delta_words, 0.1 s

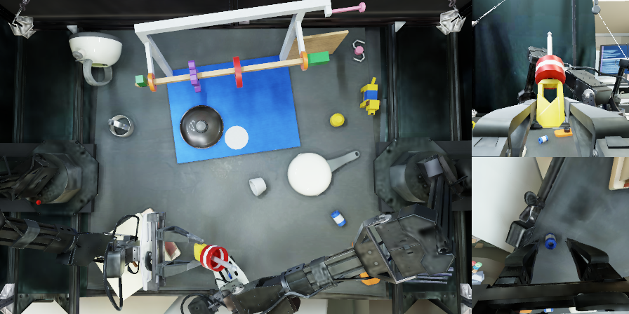R -18 842 -256, -15 98 -9, -49 1 87, 55. L -79 626 -149, 94 -34 0, 1 1 -100, 32. Camera 870, -1 100 6, 100 1 0

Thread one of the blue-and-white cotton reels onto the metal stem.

R right 5 down 3 near 4 ccw 1 close 40 L right 0 close 12
